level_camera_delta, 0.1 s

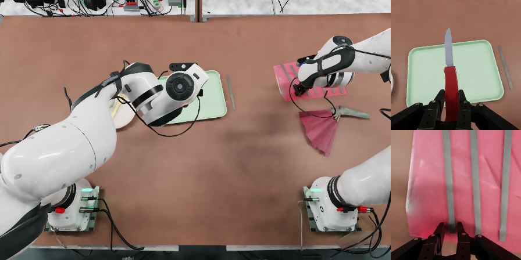R 504 1008 581, -2 100 -1, 95 2 32, 25. L -46 804 459, -1 89 46, 100 1 1, 27. Camera 1028, -1 93 36, 100 1 0

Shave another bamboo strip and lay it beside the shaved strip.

R500505504500500500499 L500500500500500500473
